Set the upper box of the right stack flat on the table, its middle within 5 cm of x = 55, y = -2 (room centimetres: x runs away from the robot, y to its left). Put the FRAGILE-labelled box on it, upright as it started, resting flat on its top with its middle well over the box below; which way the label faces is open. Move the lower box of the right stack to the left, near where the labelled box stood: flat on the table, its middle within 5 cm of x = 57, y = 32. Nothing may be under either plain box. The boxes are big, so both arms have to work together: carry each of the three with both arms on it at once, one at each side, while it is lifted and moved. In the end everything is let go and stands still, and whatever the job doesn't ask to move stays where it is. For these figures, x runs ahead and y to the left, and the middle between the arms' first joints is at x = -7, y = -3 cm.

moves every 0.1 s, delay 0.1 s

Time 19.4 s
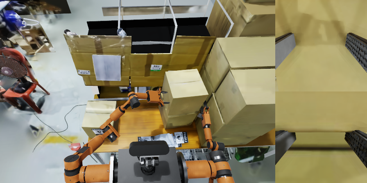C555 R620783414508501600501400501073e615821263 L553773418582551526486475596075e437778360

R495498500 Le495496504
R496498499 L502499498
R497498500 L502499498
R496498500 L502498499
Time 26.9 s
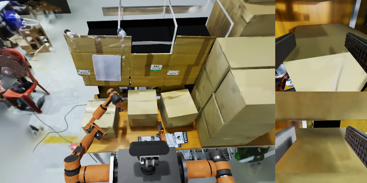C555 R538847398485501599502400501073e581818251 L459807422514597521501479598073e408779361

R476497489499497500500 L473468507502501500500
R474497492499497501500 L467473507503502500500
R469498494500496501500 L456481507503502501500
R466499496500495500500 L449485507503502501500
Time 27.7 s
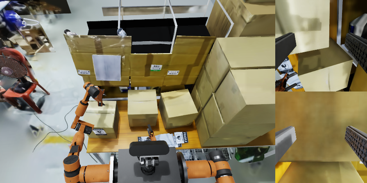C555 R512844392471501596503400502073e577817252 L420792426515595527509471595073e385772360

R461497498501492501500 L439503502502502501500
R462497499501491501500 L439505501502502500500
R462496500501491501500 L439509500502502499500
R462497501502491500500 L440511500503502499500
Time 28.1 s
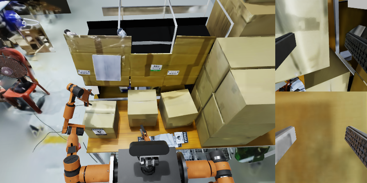C555 R495843391459499591505400501073e576819258 L395794426516594529513469594073e370773352

R465497502502492500500 L446516498503502498500
R468497503501493500500 L451519496503502497500e479513475
R472497504501493500500 L461524494503501496500e486518475
R475497505501494500500 L471527492503500495500
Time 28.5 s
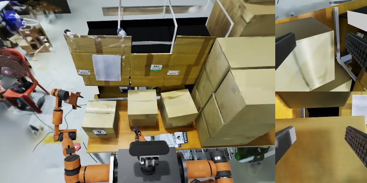C555 R480842391448497585505400500073e576822267 L373803424522591534515462591073e360780339

R476497505501495500500 L481532490503501494500
R477498506501495500500 L487535489503501493500
R480498506501495500500 L495531489503500493500
R482498506501496499500 L500529489502500494500
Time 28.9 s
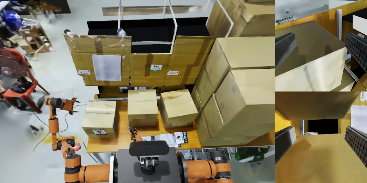C555 R472841393443496582505400499073e575823274 L369815420529588538512457589073e358788329

R486499505500497499500 L503523492502500496500
R489498504 L504517494501500496500
R495499503 L502509497
L500503499
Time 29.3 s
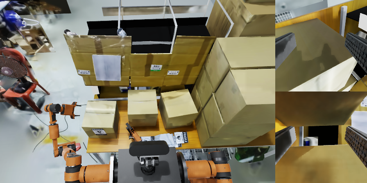C555 R467841394440497580504400499073e574823278 L370822417534585539510455589073e359794323

hold
hold
R495500502501498500500 L501505498501500499500
R489499504501497500500 L503510496501500498500
R484498508501496499500 L505517494501500497500
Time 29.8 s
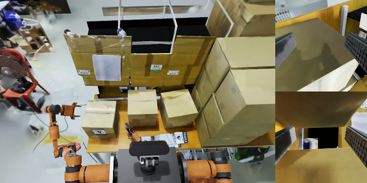C555 R465841395439497579504400499073e573823282 L370824416535584540510454588073e360796321

R482498511500495499500 L507520493502500496500
R479496516501494499500 L510524491502500495500
R476496519501494498500 L511527490502500494500
R479495519501495498500 L511526491502500494500
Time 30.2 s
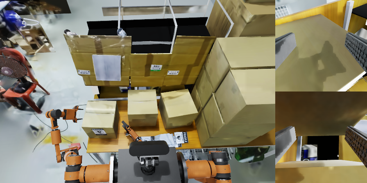C555 R456840401432497573502400498073e572822293 L374834413541580543507450586073e364802314

R482495518501495499500 L510524491502500495500
R486497516501496499500 L508519493502500496500
R489497515501497498500 L507516494501500497500
R490498508 L508508496
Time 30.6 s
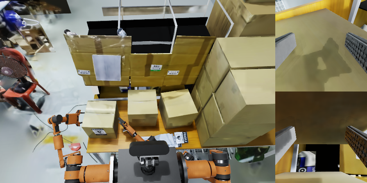C555 R449839408428498569500400497073e569820305 L378842411546576545504447585073e369808309

R490498503 L510502498
R489499501 L511501499e511505501
R489499501 L510501499e511505501
R490499501 L511500499
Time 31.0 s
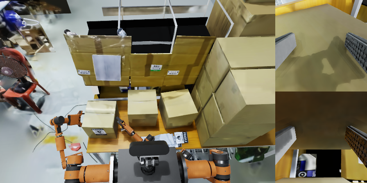C555 R445839408428499569500400498073e567819307 L381843411545576546503447585073e371810308

R490499500 L510500499
R493495500 L507495499
R497490500 L505490500
R499486499 L505486499
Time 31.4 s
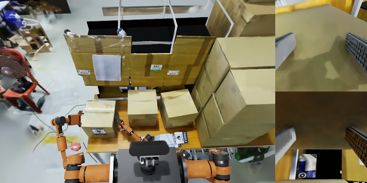C555 R444838409428499570500400499074e565818307 L380841410543577547501448585073e372810308

R500483498 L505483499
R499485498 L506484499501502498500
R499487498 L506486499501502498500
R499492499 L505492499
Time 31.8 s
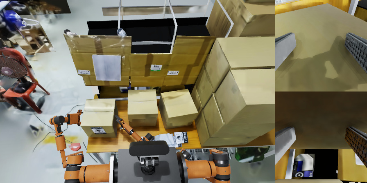C555 R444833409428499570500400499074e566819307 L381836410544577547501447585073e372809309

R499497499 L505497499
R498499499 L505498499
R498499499 L505498499
R499499499 L505499499
L505499499
R498499499 L505498499
R498499499 L505498499
R499499498 L505499500
R499499498 L505499500
R498499499 L505498499
R498498499 L505498499
R499498499 L505499499
R499499499 L505499499
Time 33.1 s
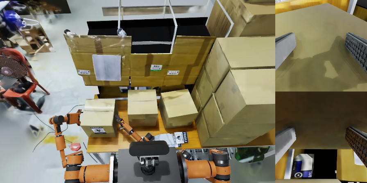C555 R444832409428499570500400499074e567819307 L381835410544577547501447585073e371809310

R498499499 L505498500
R498499499 L505498500
L505499499
R499499499 L505499499
R499493499 L505494499
R499488499 L506488499
R500483498 L506483498500502498500
R500480498 L506480498500502497500
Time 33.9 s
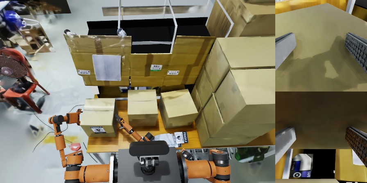C555 R444829409428500570500400500074e567819307 L381832410544576547501447585073e370808311

R500476499 L506475499500502497500
R500473499 L507472498500502497500
R501468500 L508467499501502497500
R502464501501501500500 L508464499501502496500e500490519
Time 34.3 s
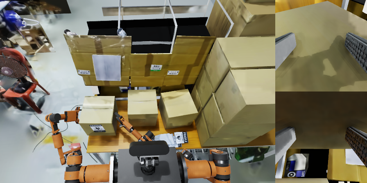C555 R445816409428499570500400499074e569819308 L382819410548575546500447585073e368803317

R503460503 L509459502500502496500e501487524
R503459505 L510457504500501497500
R505455508501499500500 L512454506
R507452510e512493533 L513452507500501497500
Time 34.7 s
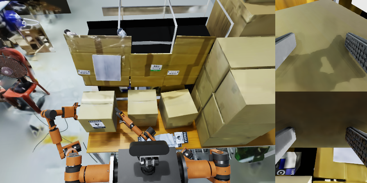C555 R447800412429499570500400499074e570818313 L384803412549573547499447585073e367797326

R511453513e514491537 L517453510500501496500
R514454515 L520454512501501497500e508477533
R518458515 L525458511500501496500e513479532
R523458516 L530459513500502496500
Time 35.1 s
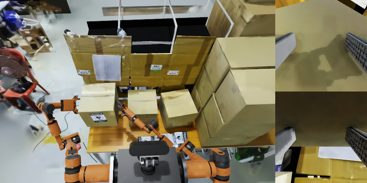C555 R455780420429499570500400499074e576814327 L392783417553571546496448585073e368787339

R529463515501502500500 L535463513501503495500
R533466514501503500500 L539466513501503495500
R537473512500504500500 L545473512500504494500
R541477511500504500500 L548477512501505494500
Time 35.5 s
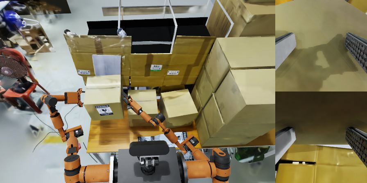C555 R471767427433499574499400498074e584812334 L407771424559567545495447585073e376781349

R543484509500505501500e525499507 L550483510501505495500e532494519
R545488507500506501500 L552487509500505495500e535497517
R547493506500506500500 L553492508500506495500
R547496504500506501500 L553495508500506495500
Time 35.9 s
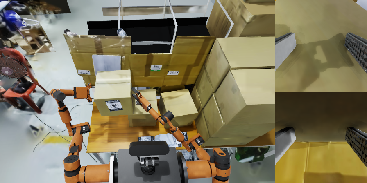C555 R488763432440499580499400498074e592812335 L425767429565563542496447585073e386779355

R547501503500506501500 L554499507500505495500
R547503503500506501500 L553501506500505495500
R546504504500505501500 L552503505500504496500
R544506504500504500500 L551504505500504496500e535507501
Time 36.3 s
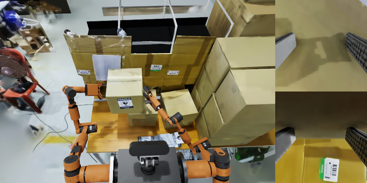C555 R511764435448498586499400497074e605815331 L448767434571559538498447585073e400781358

R540508504500503500500 L547506504500503496500e534507500
R537508504500502501500 L544506504501502497500
R532509504 L538508503500502498500
R528510504499501501500 L534508502500502497500
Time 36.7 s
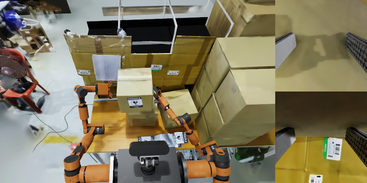C555 R527767438452498587499400497074e617815327 L464771437574556537498447585073e410784357

R523512503 L529509502
R519512502 L525511501
R512513501 L518511500
R507513500 L514512500e495509494
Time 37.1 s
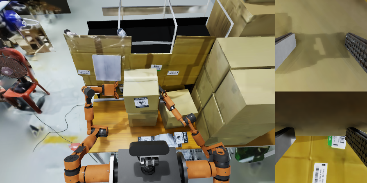C555 R535773440452498588499400497074e625815324 L472776438575555537497447585073e413787356

R502511499 L509510499e490508495
R499508499 L505507498
R504503498 L497503498
R510501497 L490500498
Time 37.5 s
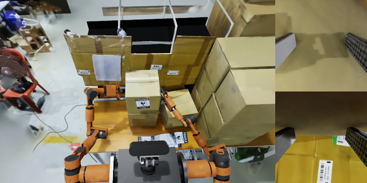C555 R536775440452498588499400497074e628814322 L473778438575555537497447585073e412788354

R512500498 L487499499
R514500499 L485500500
R510500500 L492500500
R502500500
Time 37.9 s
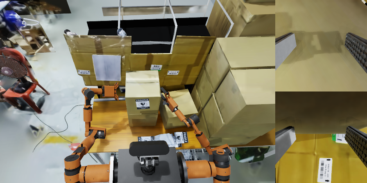C555 R540775439450498587500400497074e633813321 L469779437576554535499447585073e409788354

Le495501499
Le495501499
hold
hold
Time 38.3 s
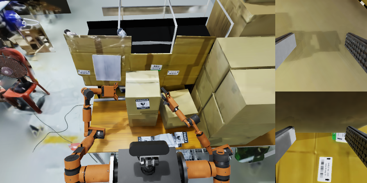C555 R540775439450498587501400497074e633813320 L469778437576554535499446584073e408789354

hold
R505500495502502500500 L497505495501501498500
R510501490503505501500 L495511491502502497500
R513503483504507502500 L493518486503502496500
R515502479505508502500 L492520483504503495500
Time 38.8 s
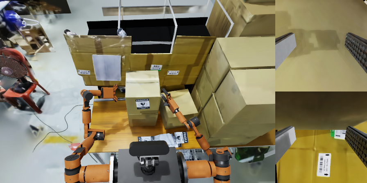C555 R543775435456493589502400493074e629817311 L468782434579550535499443582073e407794349

R519503473506509503500 L491525477505504494500
R522503469506509503500 L490528472506504494500
R525505464506510503500 L490532465506504493500
R527504460507511503500 L491535461507504492500
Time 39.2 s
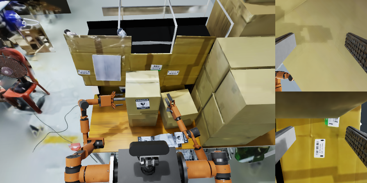C555 R553775423469482593505402483074e619823287 L465793422586539534499436576073e406807333

R529507456506511503500 L493537457507504492500
R531509455506510503500 L496538454507504492500e512529443
R532513457505509502500 L501537454508504492500e517524444
R532517459503509502500 L506536455508503493500
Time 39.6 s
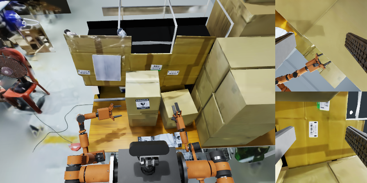C555 R569778403486471595506404472074e604819253 L464810401592523532496425566073e410820309

R529520466501508502500 L512534462506502495500
R527522471500506501500 L516530467505502497500
R526525477499505500500 L523527474506501499500
R525527481498505500500 L529525480506501500500
